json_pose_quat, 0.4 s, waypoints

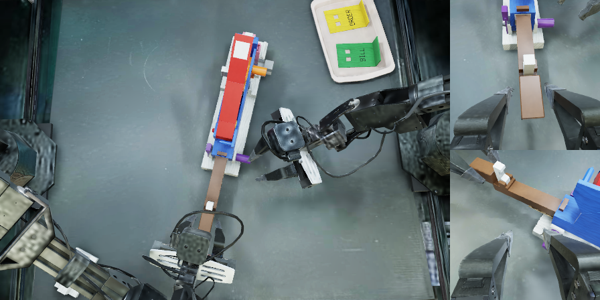R -42 -55 89, -27 77 -57, 95 31 -3, 31. L -141 49 66, 80 -24 -55, -27 -96 2, 35. Camera -199 8 874, 24 0 -97, -4 -100 -1
{"right": {"position": [-0.042, -0.055, 0.089], "rotation": [0.381, -0.528, -0.713, -0.261], "gripper": 0.031}, "left": {"position": [-0.141, 0.049, 0.066], "rotation": [0.073, 0.873, -0.118, 0.467], "gripper": 0.035}}

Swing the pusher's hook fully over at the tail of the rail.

{"right": {"position": [-0.042, -0.056, 0.089]}, "left": {"position": [-0.155, 0.053, 0.062], "rotation": [0.073, 0.851, -0.123, 0.506], "gripper": 0.036}}
